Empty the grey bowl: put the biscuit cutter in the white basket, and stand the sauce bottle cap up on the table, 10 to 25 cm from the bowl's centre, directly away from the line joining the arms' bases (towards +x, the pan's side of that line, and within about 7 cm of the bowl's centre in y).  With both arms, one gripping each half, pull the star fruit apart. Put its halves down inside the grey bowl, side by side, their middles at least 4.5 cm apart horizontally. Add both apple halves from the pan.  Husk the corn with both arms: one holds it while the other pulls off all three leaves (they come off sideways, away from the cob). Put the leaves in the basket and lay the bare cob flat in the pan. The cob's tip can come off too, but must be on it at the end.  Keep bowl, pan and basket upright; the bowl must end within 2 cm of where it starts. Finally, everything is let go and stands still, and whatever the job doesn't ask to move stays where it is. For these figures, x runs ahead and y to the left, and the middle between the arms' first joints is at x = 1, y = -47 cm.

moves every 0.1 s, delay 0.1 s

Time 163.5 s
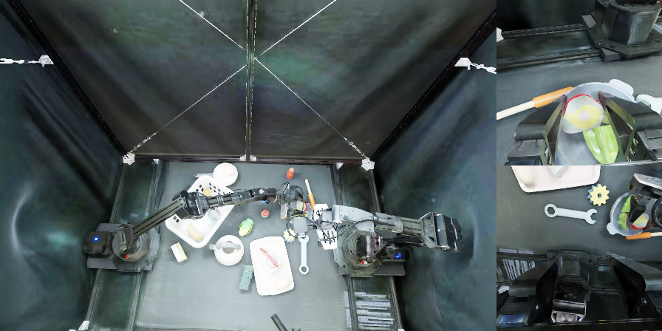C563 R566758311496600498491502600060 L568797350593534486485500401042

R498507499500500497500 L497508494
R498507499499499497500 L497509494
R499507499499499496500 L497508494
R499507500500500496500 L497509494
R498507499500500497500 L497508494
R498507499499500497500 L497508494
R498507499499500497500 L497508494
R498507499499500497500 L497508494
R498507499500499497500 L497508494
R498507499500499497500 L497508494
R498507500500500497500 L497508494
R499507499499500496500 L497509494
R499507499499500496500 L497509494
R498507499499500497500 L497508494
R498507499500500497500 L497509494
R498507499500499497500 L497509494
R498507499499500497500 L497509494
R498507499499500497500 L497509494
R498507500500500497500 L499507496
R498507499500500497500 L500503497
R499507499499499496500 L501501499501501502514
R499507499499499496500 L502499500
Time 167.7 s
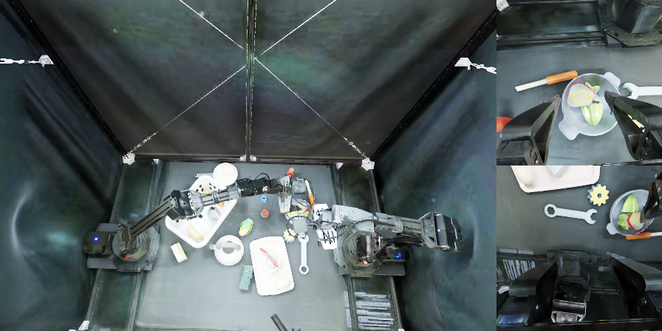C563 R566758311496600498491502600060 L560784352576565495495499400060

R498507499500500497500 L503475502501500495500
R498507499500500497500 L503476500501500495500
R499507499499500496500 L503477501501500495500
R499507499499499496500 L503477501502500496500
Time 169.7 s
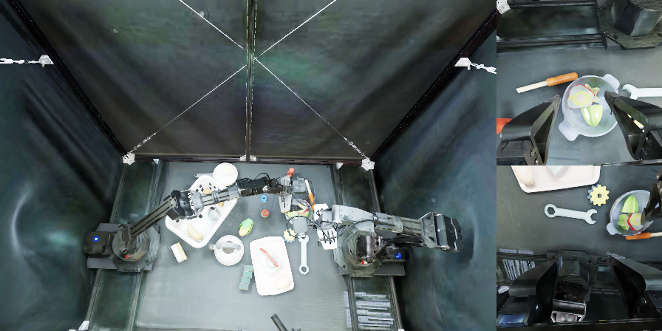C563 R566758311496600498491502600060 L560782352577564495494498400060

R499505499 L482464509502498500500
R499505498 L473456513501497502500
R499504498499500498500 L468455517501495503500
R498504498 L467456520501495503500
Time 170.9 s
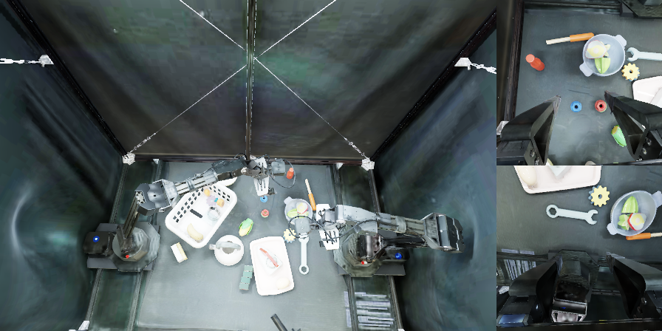C563 R566756311493600497491502600060 L529767364561579503506499400060

R498504499 L459496522500495506500
R498505499 L472495517500496504500
R493511506499500499495 L472495516501496504500
R488516513498500500495 L468497516501497505500
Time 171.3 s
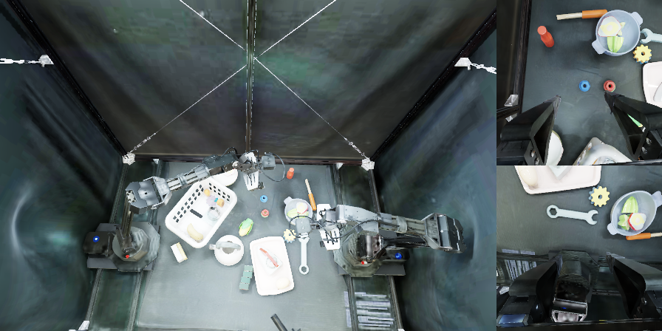C563 R566756311492600497491502600060 L517769371553584505511499401060

R485521518498500500500 L461498519501496506500
R489518513 L472495516501496503500
R489521516498500499500 L471497517501496503500
R487525522498499500500 L468498516501497505500
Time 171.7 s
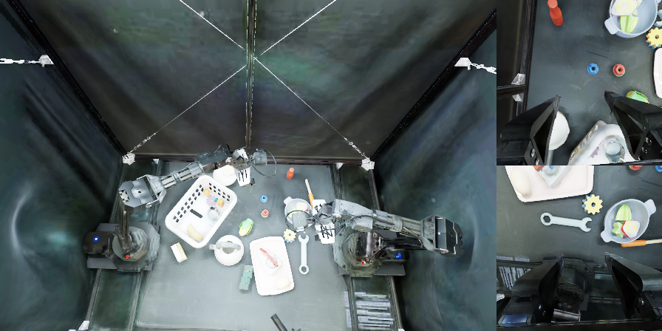C563 R562759316488599497491502600056 L507771375547588507516499401060

R485529530498500501500 L461499520501496506500
R490523520 L472497516501497504500
R492523520498501499500 L472499516501497504500
R493526523498500500500 L468502515501497505500
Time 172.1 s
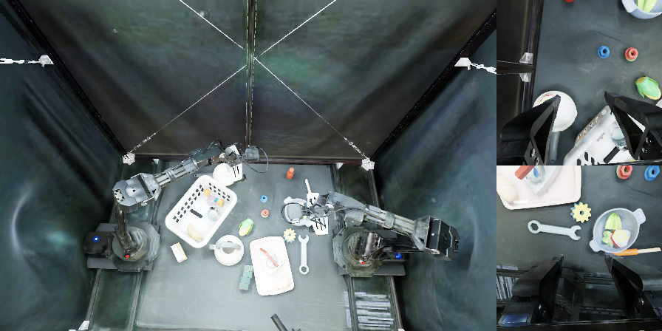C563 R559765324485599496490502599056 L497773380540591508520500402060

R493530530 L461504519501496506500
R496524522 L471500516501497504500
R497526519498501500500 L473505517501496505500
R496531520 L473511517501496506500
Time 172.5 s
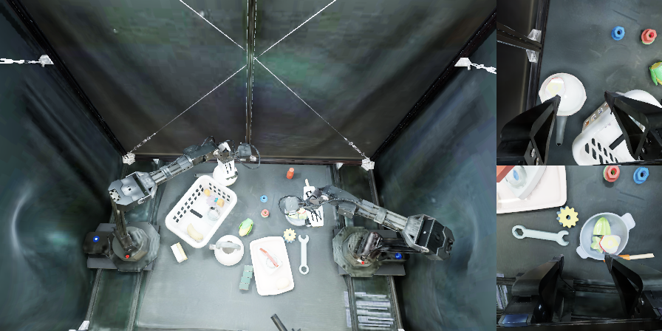C563 R557771333482598496490502599056 L487776385533594510524502403060

R497534524498501500500 L471515518500496507500
R497537520 L476523520500495507500
R496538514498502499500 L482528519500495508500
R496535509 L487529515500496507500
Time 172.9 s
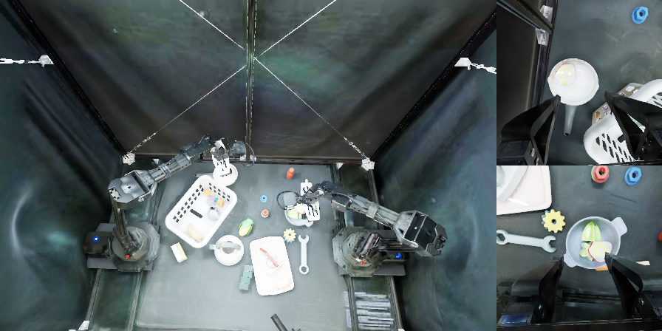C563 R555780341480598497490501600056 L479781391524596511528504404060

R498531506 L492525512500497505500
R499528503 L494520511500497504500
R500525501 L495517510500497503500
R501523500 L496512510501497503500
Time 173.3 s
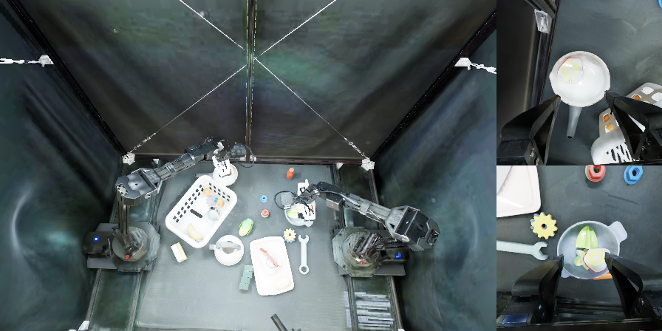C563 R554787344479598497491501600056 L476790393517598511530506405060

R501520500 L498508509
R502518499498500498500 L499507508
R502517499 L499505508501498500500
R502518499498500498500 L499507508501498501500
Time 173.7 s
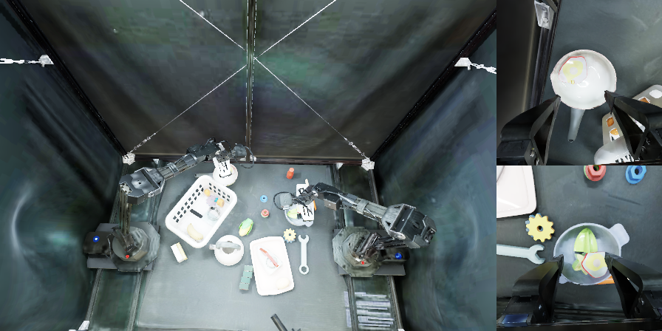C563 R554791344479598497491501600056 L476793395514598512531507405060

R502518499498500497500 L498506509
R503516498498500497500 L499504508
R503513497498500497500 L499501507
R503511497498500497500 L500499506
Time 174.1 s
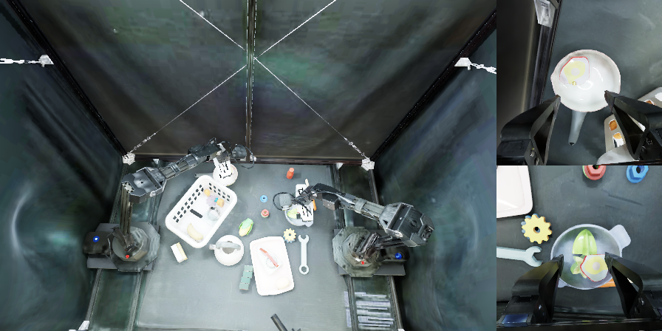C563 R553793345479598498491500600056 L476796396513599512532507406060

R503510497497500497500 L499498506
R502510497498500498500 L499498506
R502509497498500498500 L499498506
R503509497498500498500 L499498506
R503509497498500497500 L500498506
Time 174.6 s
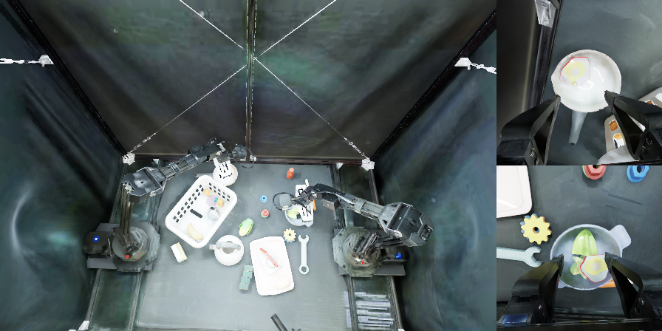C563 R553794345479598498491500600056 L476796396513598512532507406060

R503509497497500497500 L500499505
R502509497497500498500 L500500503
R502508497498501498500
R502508498498501498500
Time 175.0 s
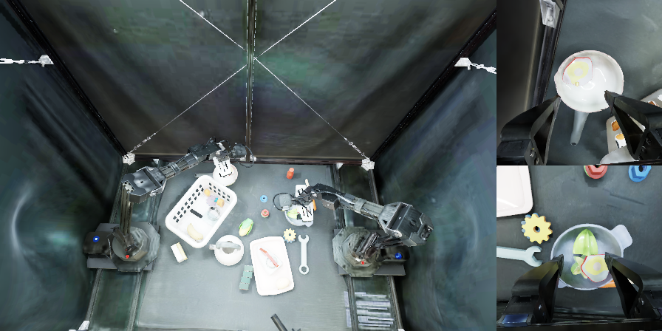C563 R554794345479598497490501600056 L475795397513598512533508406060

R502508498498500498500
R502508498498500498500
R502508498498500498500
R502508498498501498500
R502508498498501498500
R502508498498500498500
R502508498498500498500
R502508498498501498500
R502508498498501498500
R502508498498501498500
R502508498498500498500
R502508498498500498500
R502508498498501498500
R502508498498501498500
R502515498496500499500
R502522498494499501500
R503527498493500502500
R504527497493501502500
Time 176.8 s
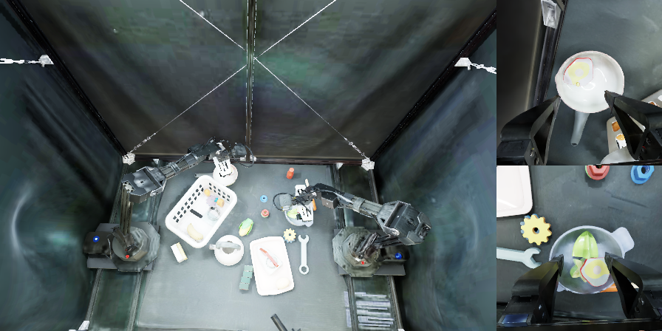C563 R553796345477597495489503599056 L475795397513598513533508406060

R503525497494501500500
R502522496495500499500
R502520495496500499500
R502519495497500498500
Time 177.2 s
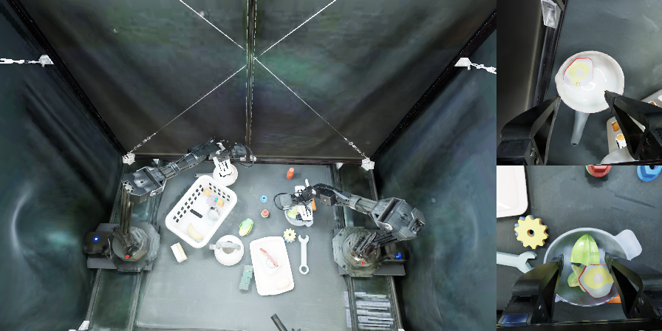C563 R553802345474596491488506599056 L475795397513598513533508406060

R504515496497501498500
R503515496497501498500
R503516495498500498500
R504514495498500498500
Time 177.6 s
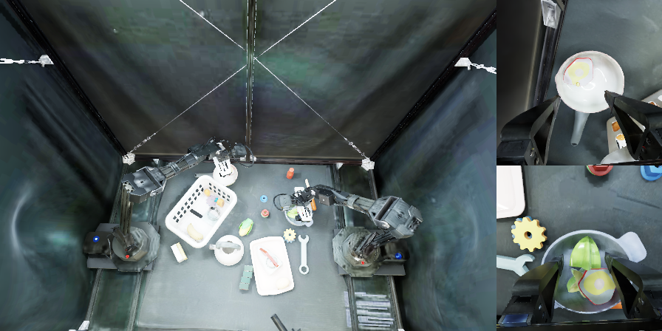C563 R553804345473596491489506599056 L475795397513598513533508406060

R503515494497500497500
R503516494497500497500
R503514495497500498500
R503511495498500498500
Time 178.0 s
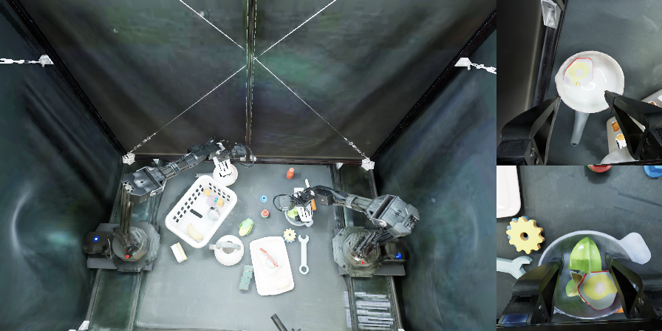C563 R553806345473596491489507599056 L475795397513598513533508406060

R504510494498500498500
R504510494498500497500
R504509494497500497500
R504509494497500497500
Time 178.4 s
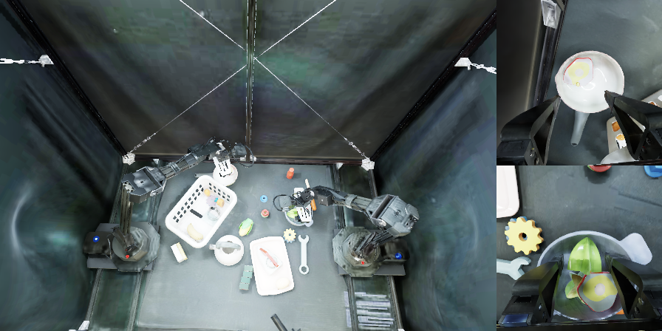C563 R553807345473596491489506599056 L475795397513598513533508406060

R503509494497500498500
R503508495498500498500
R503508495498500498500
R504509495497500497500
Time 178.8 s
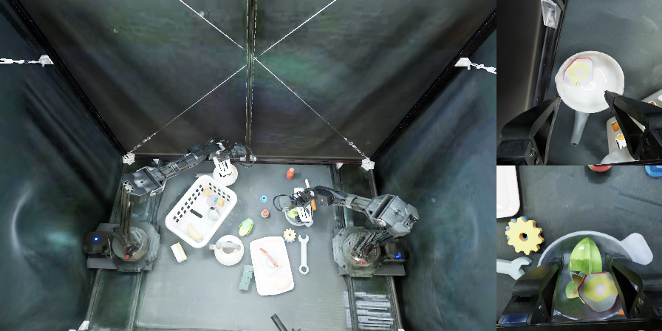C563 R553807345473596491489506599056 L475795397513598513533508406060

R504509494497500497500
R503508494498500497500
R503508495498500498500
R503508495498500498500
R503508495498500498500
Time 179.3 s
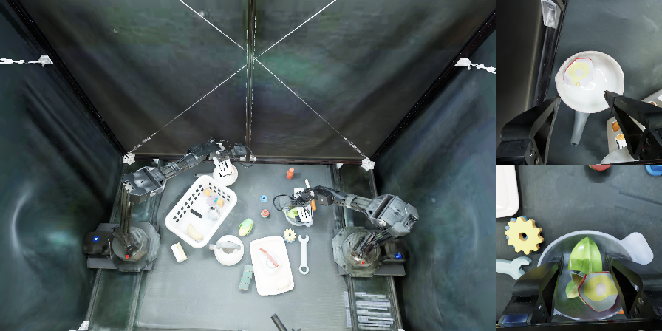C563 R553807345473596491489507599056 L475795397513598513533508406060

R503508495498499498500
R503508495498499498500
R503508494497500498500
R503508494497500498500
R503508495498500498500
R503508495498500497500
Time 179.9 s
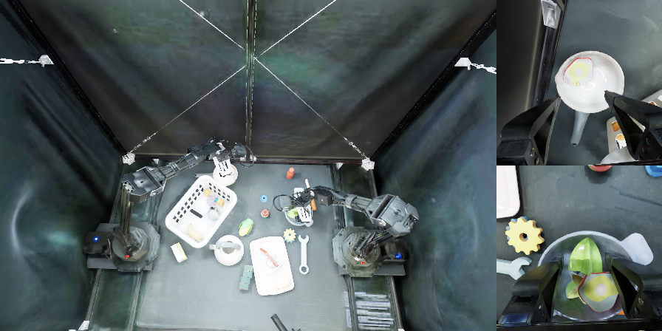C563 R553807345473596491489507599056 L475795397513598513533508406060

R504509495498500497500
R503508495498500498500
R503508495498500498500
R503508494497500498500
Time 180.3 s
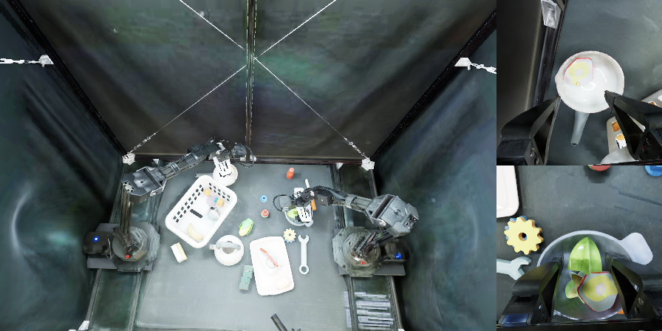C563 R553807345473596491489506599056 L475795397513598513533508406060

R503508494497500498500
R503508494497499498484
R503508494498499497484
R503508495498500497491
R503508495498500498500
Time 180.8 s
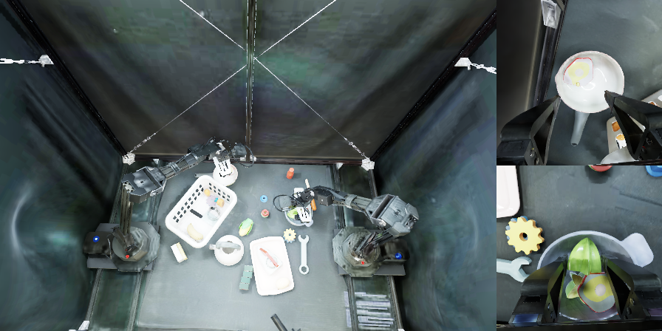C563 R553807345473596491489507599044 L475795397513598513533508406060

R503508495498500498500
R503508495498500498500
R503508494498500498500
R503508494498500498500
R503506493498500498500
R503504494498500499500
R502502494498503502500
R501502494499506506500
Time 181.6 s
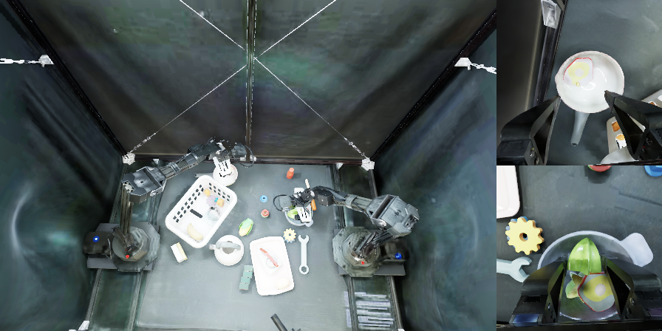C563 R553806345472596491490506599043 L475795397513598513533508406060

R501503496500509509500
R501504497500511510500
R501505498499512509500
R501506497499512509500
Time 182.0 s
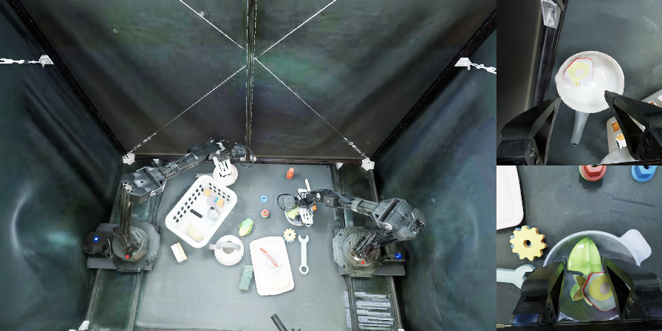C563 R552805345460592496498504600043 L475795397513598513533508406060

R501506497499509507500
R503507497498507504500
R503507497498504501500
R504507496497502499500
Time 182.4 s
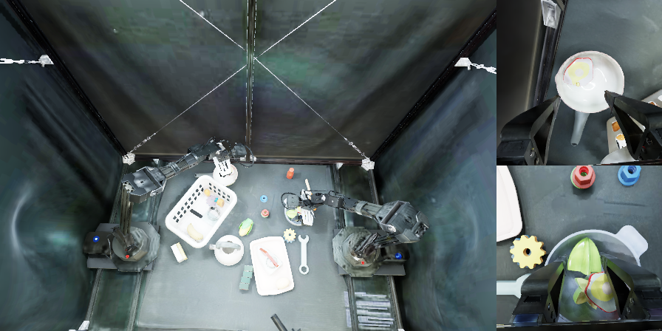C563 R551805345452588501507503600043 L475795397513598513533508406060

R504507496498501499500
R504508496
R504507496498501498500
R504508496497501498500
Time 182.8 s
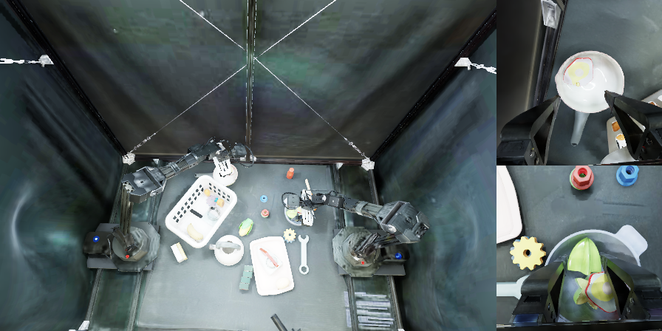C563 R551805345451587502508502600043 L475795397513598513533508406060

R504508496497501498500
R504508496497500498500
R504508496498500498500
R504508496498501498500
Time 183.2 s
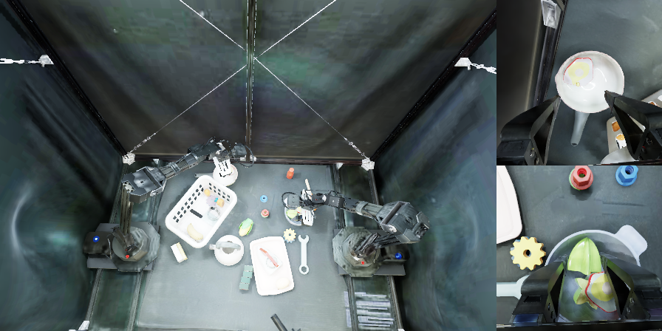C563 R551805345451587502508503600043 L475795397513598513533508406060

R504508496497501498500
R504508495497500498500
R504508495497500498500
R504508496498500498500
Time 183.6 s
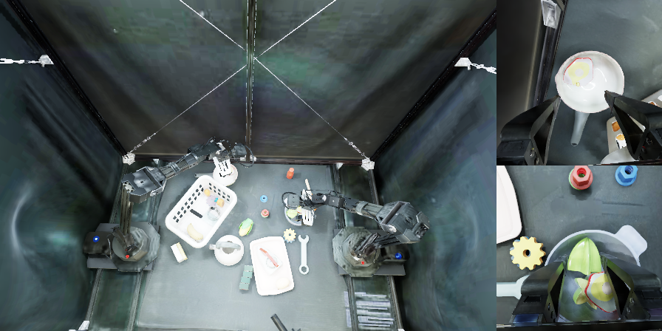C563 R551805345451587502508503600043 L475795397513598513533508406060

R504508496498501498500
R504508496498501498500
R504508496497500498500
R503507495497500498500
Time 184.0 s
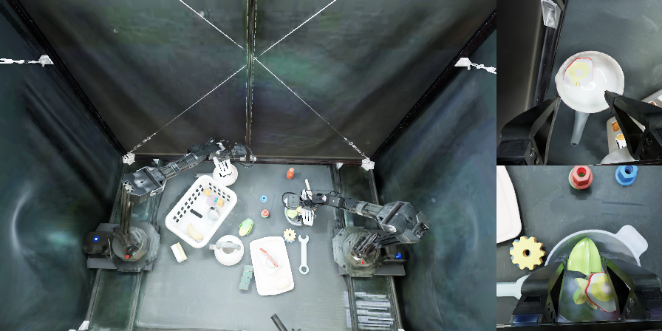C563 R551805345451587502508502600043 L475795397513598513533508406060

R503507496498500498500
R503507496498500498500
R503507496498500498500
R503507496498500498500
R503507496498501498500
R503507496498501498500
R503508496497500498500
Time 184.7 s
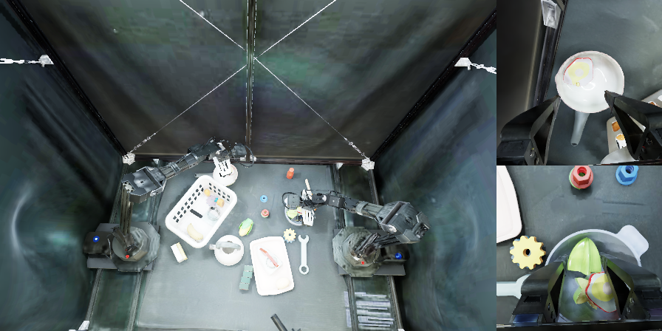C563 R551805345451587502508503600043 L475795397513598513533508406060

R503508496497500498500
R503508496497500498500
R503508496498501498500
R503508497498501498500
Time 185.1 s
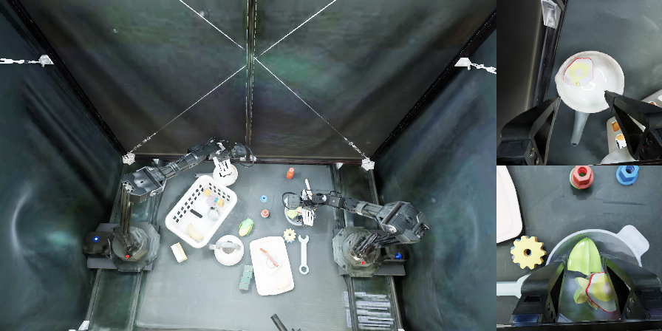C563 R551805345451587502508503600043 L475795397513598513533508406060

R503508496498500498500
R503508495497500498500
R503508495497500498500
R503509496497500498500
R503510497498500498500
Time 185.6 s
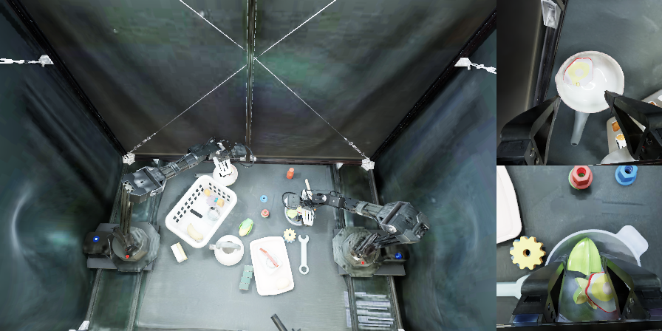C563 R551805345451587502508503600043 L475795397513598513533508406060

R503510497497500497500
R504511497497501497500
R504510496497500498500
R502509497498501498500
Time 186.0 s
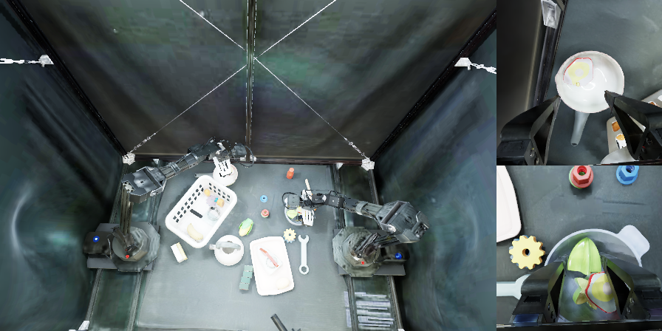C563 R551805345451587502508503600043 L475795397513598513533508406060

R503509497497501498500
R503509496497501498500
R503509496497500498500
R504509496497500497500
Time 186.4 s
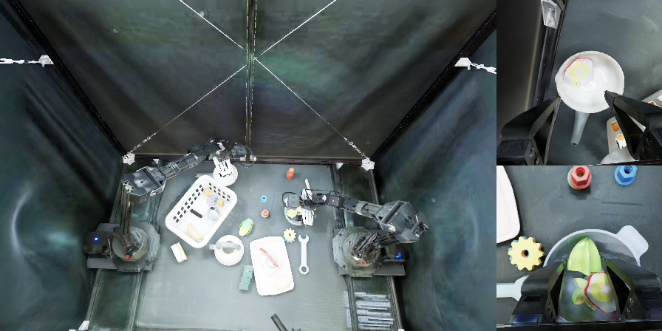C563 R551805345450587502508502600043 L475795397513598513533508406060

R503509495497500497500
R503509495497500498500
R502508496497500498500
R503509496497500498500
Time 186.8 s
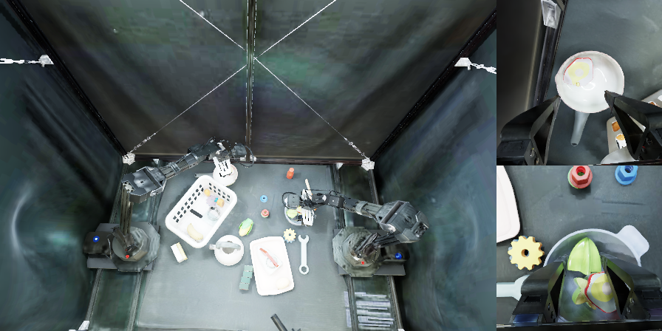C563 R551805345451587502508502600043 L475795397513598513533508406060

R503509496497500498504
R503508496498501498500
R503508496498501498500
R503508496497500498500
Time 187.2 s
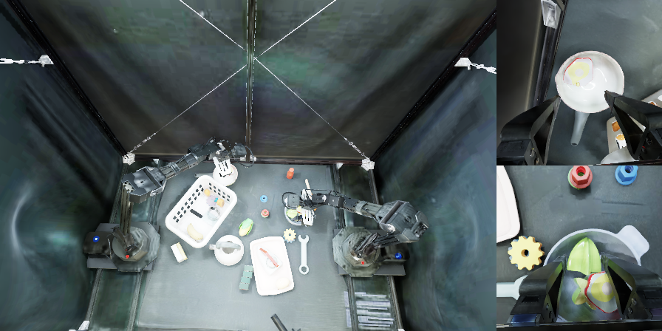C563 R551805346451587502508502600046 L475795397513598513533508406060

R503509495497500498500
R503508495497500498500
R503508495497500497500
R503507495497500497500
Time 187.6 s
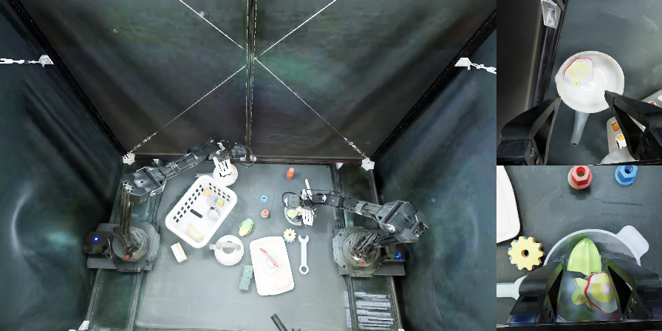C563 R551805345451587502508502600046 L475795397513598513533508406060

R504501496498500498500
R504495496
R505486497498499495509
R506481498498498492509
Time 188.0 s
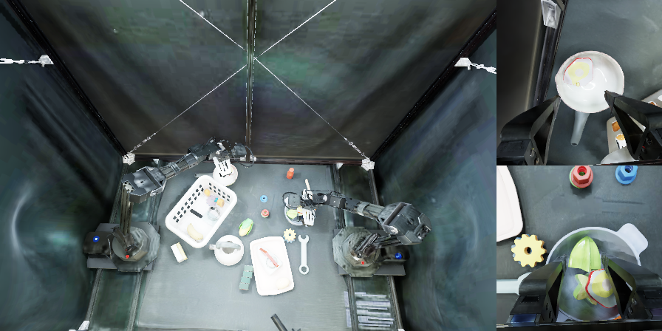C563 R552804345451587502508503600046 L475795397513598513533508406060

R504477499499496487506
R503477499500494484500
R502481498500493485500
R501485499500494488500
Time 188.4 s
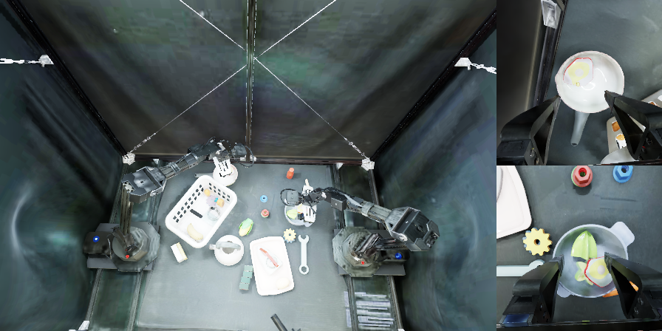C563 R554794345464593499507503600055 L475795397513598513533508406060

R500493499500496492500
R499499499500498496500
R498503499
R497503499
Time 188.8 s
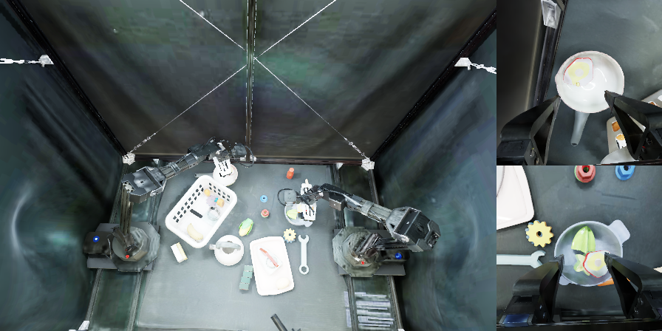C563 R555791345471596499503502600055 L475795397513598513533508406060

R497504499
R497504499
R497504499
R497504499
R497504499
R498504499
R499502499
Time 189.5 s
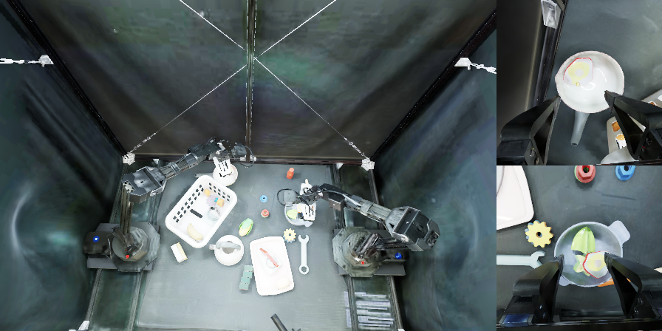C563 R554791345472596499502502600055 L475795397513598513533508406060

hold
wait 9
L499510500498496502500
L498519500495492504500
L499525500494490504500
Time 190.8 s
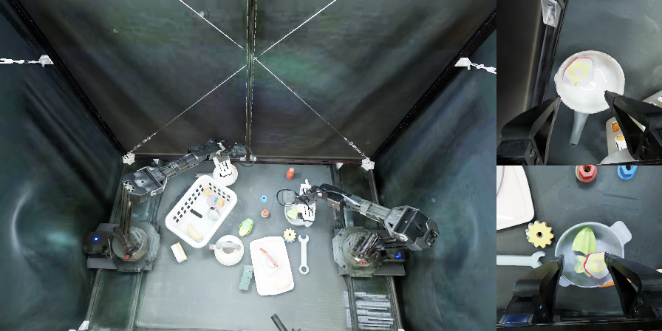C563 R554791344472596498502503600055 L475797397512599512535507407060

L499525500495490504500
L500521501497493502500
L500518502498496501500
L502513503501498498500
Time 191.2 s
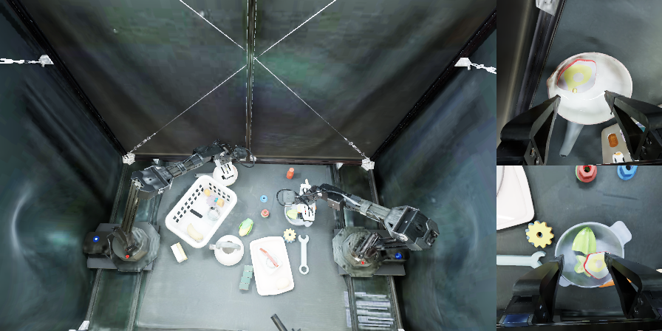C563 R554791344472596498502503600055 L475805396506600507544503410060

L504509505503499495500
L505506504504499493500
L505504505505500492500
L506500504505500492500
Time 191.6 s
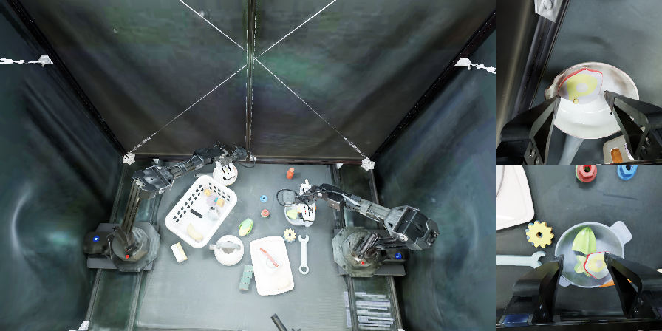C563 R554791344472596498502503600055 L477810398512599510545503411060

L507496504505499492500
L506496500502498494500
L506496497500498495500
L504495497500498496500
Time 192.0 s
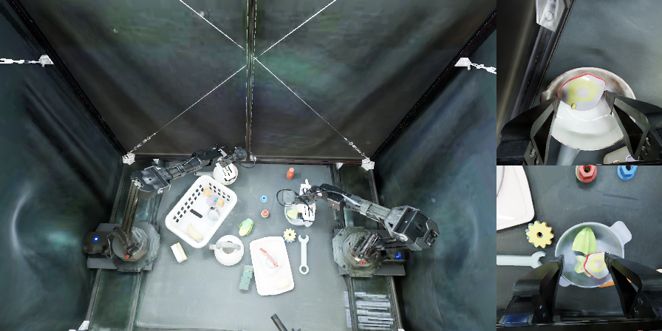C563 R554791344472596498503503600055 L479811398519597513546503412060

L504496495499498496500
L505497494498498497500
L504496495498498497500
L503497496
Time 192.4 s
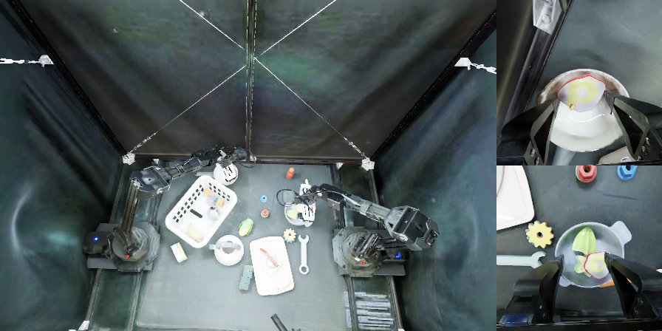C563 R554791344472596498503503600055 L481810397522597512548500412060

L502496498
L501496498
L501496499
L501497499
L501496499
L501497499
L501496499
L501496499
L501497499
L500497499
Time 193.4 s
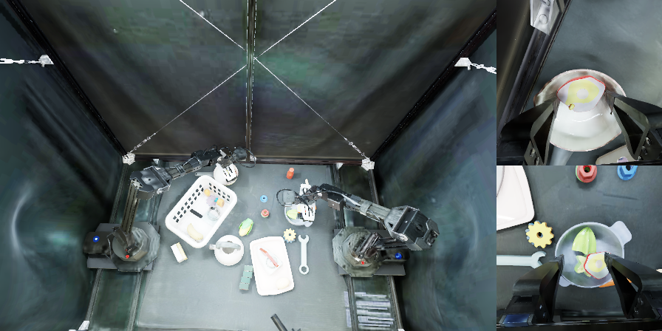C563 R554791344472596498503503600055 L481810396523597511549498413060

hold
hold
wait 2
L500500501501506505500
L499500502501511509500
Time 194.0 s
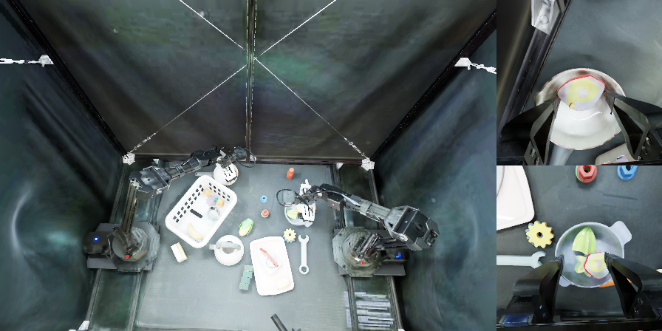C563 R554791344472596498503503600055 L481810396523597511549499413060

L500500504501516513500
L501505502500518515500
L500507502500518516500
L500506502500517515500
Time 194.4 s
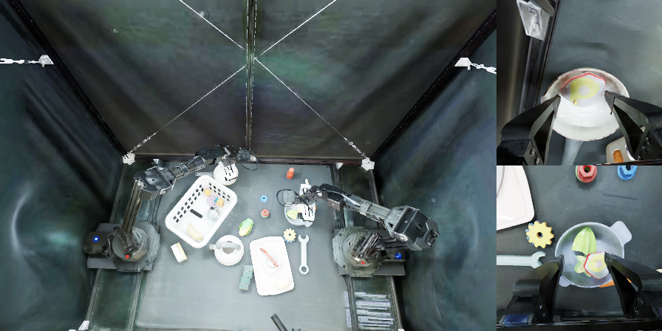C563 R554791344472596498503503600055 L480808397511599510533506406060

L500505501500515512500
L501505501500512510500
L501505501500507506500
L501505501500503504500
